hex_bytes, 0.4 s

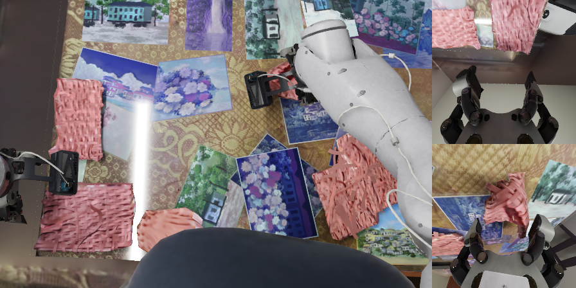R 170 996 352, -5 98 19, -23 -19 95, 105. L -335 874 104, 0 100 0, 3 0 -100, 93. Camera 1029, 0 98 21, 100 0 0

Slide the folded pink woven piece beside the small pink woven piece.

7FC7FB83181181580255D8008008008008008003B1
